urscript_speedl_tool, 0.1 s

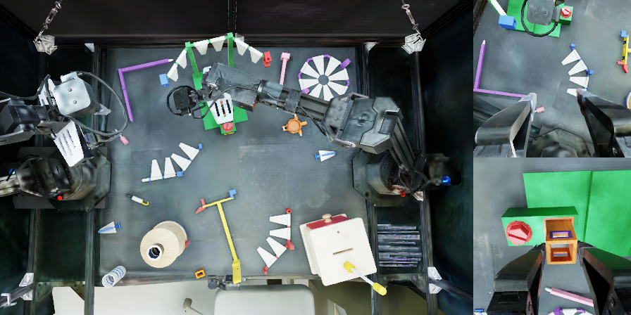R -25 776 224, 0 100 0, -23 0 97, 32. L -250 560 122, 48 85 21, 42 -1 -91, 45. Camera 857, 2 100 9, 100 -2 0

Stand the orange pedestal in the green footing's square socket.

speedl(in_tool([0.001, -0.001, 0.017, 0.00, 0.00, 0.00]), a=5) # right
rq_move(255) # right
speedl(in_tool([0.000, 0.000, 0.000, 0.00, 0.00, 0.00]), a=5) # left
rq_move(66) # left
